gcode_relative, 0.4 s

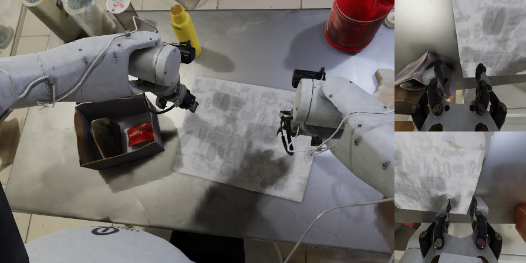R 374 -296 83, 8 3 -100, -11 -99 -4, 47. L 442 13 90, 2 -1 -100, -27 -96 0, 69. Camera 158 -195 863, 26 19 -95, 8 -98 -18

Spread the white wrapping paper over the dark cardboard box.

T1 G91 G1 X-21.1 Y-22.3 Z-21.0 A-1.1 B2.7 C-5.7 S44.9
T2 G91 G1 X-0.6 Y-0.3 Z-30.5 A0.4 B0.6 C3.9 S69.8
